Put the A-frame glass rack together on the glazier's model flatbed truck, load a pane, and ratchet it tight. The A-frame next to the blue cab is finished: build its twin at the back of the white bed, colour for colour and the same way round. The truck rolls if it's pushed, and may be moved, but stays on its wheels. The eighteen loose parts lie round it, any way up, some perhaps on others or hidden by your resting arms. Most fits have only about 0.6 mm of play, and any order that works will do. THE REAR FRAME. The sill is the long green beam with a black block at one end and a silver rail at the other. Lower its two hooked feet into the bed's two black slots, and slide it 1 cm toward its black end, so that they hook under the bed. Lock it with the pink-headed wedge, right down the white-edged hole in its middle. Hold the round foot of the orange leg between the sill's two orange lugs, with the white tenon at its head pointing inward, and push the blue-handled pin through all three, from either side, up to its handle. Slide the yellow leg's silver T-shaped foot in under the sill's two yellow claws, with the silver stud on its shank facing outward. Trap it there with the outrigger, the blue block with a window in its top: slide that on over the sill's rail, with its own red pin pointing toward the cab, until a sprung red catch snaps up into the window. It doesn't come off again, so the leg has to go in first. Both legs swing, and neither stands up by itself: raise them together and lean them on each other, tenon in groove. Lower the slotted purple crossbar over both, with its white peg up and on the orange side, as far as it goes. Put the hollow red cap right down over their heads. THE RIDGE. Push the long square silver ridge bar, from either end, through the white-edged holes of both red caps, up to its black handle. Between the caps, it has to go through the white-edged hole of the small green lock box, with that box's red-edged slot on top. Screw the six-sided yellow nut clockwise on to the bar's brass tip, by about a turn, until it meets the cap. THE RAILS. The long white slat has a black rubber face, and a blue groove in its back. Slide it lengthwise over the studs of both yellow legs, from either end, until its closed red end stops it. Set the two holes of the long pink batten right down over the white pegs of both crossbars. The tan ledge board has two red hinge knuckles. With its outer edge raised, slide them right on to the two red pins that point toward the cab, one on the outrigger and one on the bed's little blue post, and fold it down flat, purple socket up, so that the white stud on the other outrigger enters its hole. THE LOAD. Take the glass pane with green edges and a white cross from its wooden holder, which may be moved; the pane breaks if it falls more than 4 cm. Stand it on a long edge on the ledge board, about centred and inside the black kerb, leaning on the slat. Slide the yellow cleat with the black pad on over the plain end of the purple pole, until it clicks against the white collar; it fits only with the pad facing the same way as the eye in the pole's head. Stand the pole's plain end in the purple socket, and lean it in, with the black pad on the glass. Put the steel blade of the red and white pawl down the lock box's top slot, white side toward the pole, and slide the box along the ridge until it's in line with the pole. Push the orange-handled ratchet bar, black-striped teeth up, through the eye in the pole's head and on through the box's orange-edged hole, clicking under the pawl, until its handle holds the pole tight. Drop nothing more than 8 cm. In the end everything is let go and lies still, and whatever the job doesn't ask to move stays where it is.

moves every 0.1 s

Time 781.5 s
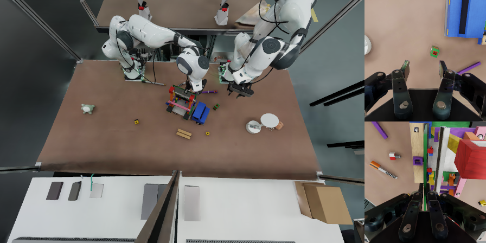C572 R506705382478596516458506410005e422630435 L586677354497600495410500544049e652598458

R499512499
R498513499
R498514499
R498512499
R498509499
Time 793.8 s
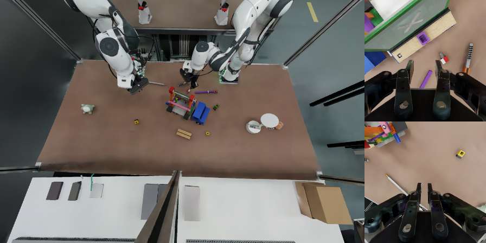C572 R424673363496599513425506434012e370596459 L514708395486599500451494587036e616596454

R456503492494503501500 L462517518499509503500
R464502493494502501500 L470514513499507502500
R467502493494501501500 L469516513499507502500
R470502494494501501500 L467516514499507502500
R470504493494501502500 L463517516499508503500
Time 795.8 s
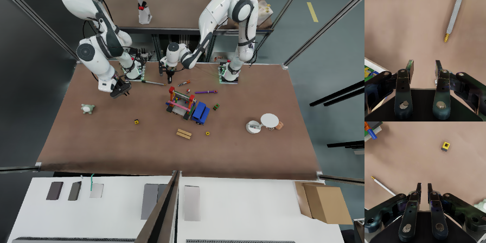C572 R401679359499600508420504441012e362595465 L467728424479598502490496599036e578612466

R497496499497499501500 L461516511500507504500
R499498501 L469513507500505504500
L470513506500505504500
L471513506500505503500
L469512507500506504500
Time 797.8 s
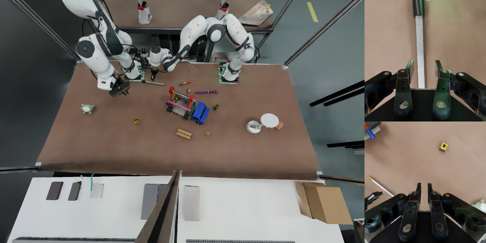C572 R401679359498600506420502440012e361595467 L425750447472596504520501598036e553644468

L490512492501497500500
L493510491501497500500
L495505490501497500500
L495504490501497500500
L495503490501497500500
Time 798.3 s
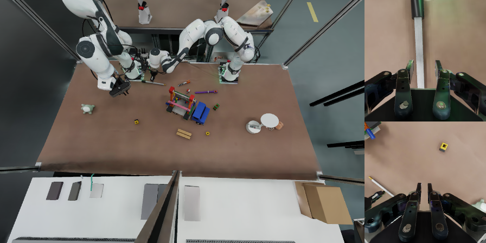C572 R401679359498600506420502440012e361595467 L423754447472596504520501598036e551649467

L496505491501497500500
L496505491501497500500
L497503491501497500500
L497501490501497500500
L498498490501496500500
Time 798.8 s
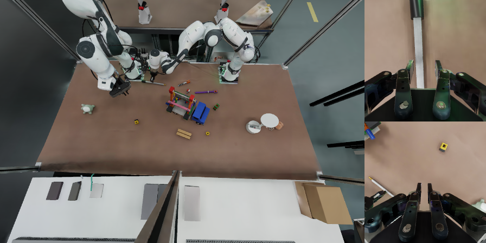C572 R401679359498600506420502440012e361595467 L422756448472596505520501598036e550651467

L498497490501496500500
L499497490501497500500
L499497491501497500500
L500498492
L500498495
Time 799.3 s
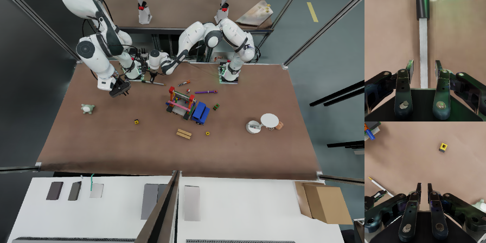C572 R401679359498600506420502440012e361595467 L422756445471596504518501598036e550652465

L501499498
hold
L501500503
L501500502
hold
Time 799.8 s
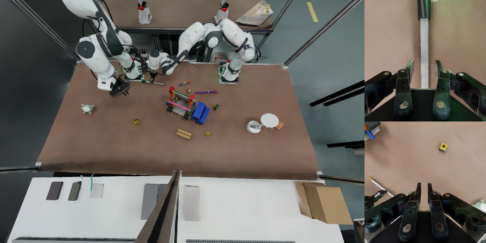C572 R401679359498600506420502440012e361595467 L422756445471596505517500598036e550652464

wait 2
L500504500
L499507500
L498510500
L497509500
L496510500
L494510500
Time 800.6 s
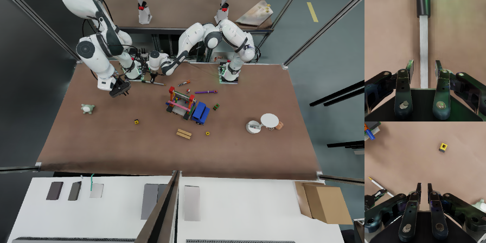C572 R401679359498600506420502440012e361595467 L422758445472596505518500598036e550653464

L494511500
L493511500
L494508499
L494505499
L495503498
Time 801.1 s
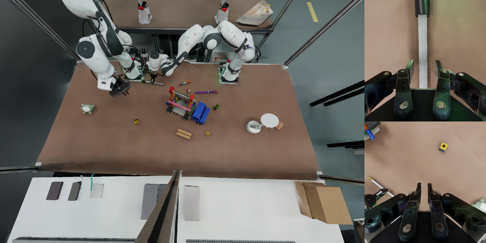C572 R401679359498600506420502440012e361595467 L422761446472596504518501598036e549655464

L495502498
L496502498
L496502498
L497502499
L497502499
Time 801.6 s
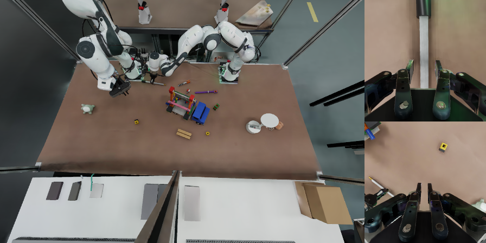C572 R401679359498600506420502440012e361595467 L421761445472596505518500598036e549656464

L498501500
hold
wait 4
L500501500
L499503500
L499505500
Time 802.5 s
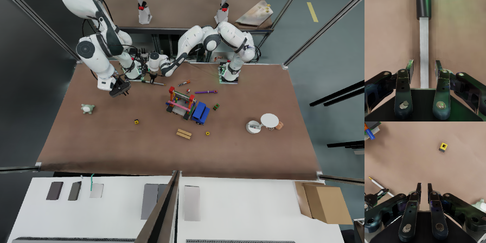C572 R401679359498600506420502440012e361595467 L421761445472596505518500598036e548657464

L498506500
L498505500
L498503500
L498502500
hold
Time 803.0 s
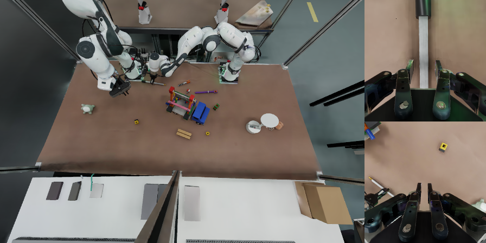C572 R401679359498600506420502440012e361595467 L420763446472596504518501598036e548658464

hold
hold
hold
hold
hold
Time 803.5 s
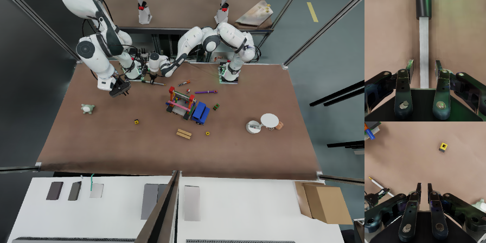C572 R401679359498600506420502440012e361595467 L420763446471596505517501598036e548658464

L500500500500500499465
L500500500500500499465
L501500500500500499465
L502500500501500499480
L502500500501500499486
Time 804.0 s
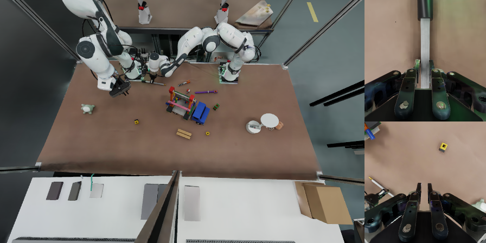C572 R401679359498600506420502440012e361595467 L420763445471596504517501598014e548659464

L502500500501500499486
L502500500500500499486
L502500500
hold
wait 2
L501488500
